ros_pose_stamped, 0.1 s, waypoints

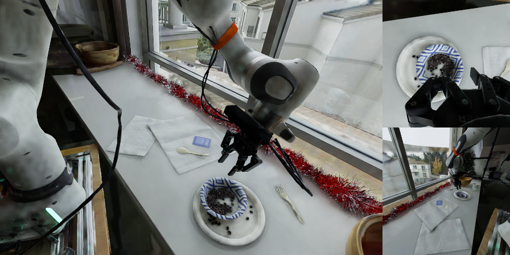R 480 -125 125, -46 4 -89, -6 100 8, 49. Camera 179 -427 558, 38 71 -59, 90 -42 8
pose: {position: {x: 0.4802, y: -0.1254, z: 0.1248}, orientation: {x: 0.039, y: -0.971, z: -0.030, w: 0.235}}
gripper: {position: 0.0493}

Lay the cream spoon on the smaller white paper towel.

pose: {position: {x: 0.4892, y: -0.0776, z: 0.1156}, orientation: {x: -0.097, y: -0.941, z: -0.096, w: 0.311}}
gripper: {position: 0.0500}
